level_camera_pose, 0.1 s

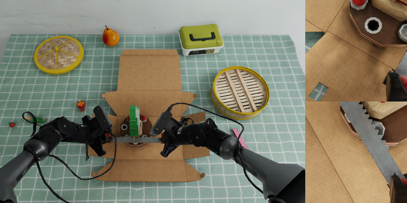R 41 773 273, -43 87 24, 52 2 86, 17. L -156 772 276, 44 87 23, 48 -1 -88, 17. Camera 851, 0 88 47, 100 0 0
R510693318457587524552502586017 L461693319544587523548499412017

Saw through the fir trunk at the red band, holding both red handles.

R509693320457587524551501586000 L460692320544587523547499412000
